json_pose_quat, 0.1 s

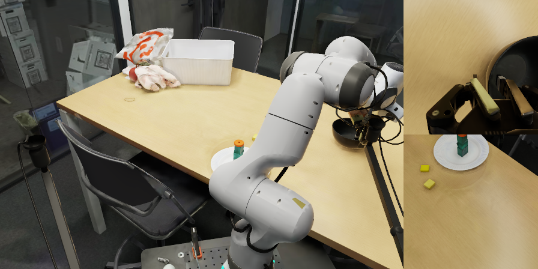R 446 -558 65, 17 0 -99, 97 -17 17, 40. Camera -515 197 842, 81 -11 -57, -13 -99 -1
{"arm": {"position": [0.446, -0.558, 0.065], "rotation": [0.056, 0.762, 0.642, 0.064], "gripper": 0.040}}

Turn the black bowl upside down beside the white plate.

{"arm": {"position": [0.449, -0.564, 0.059], "rotation": [0.071, 0.761, 0.643, 0.060]}}
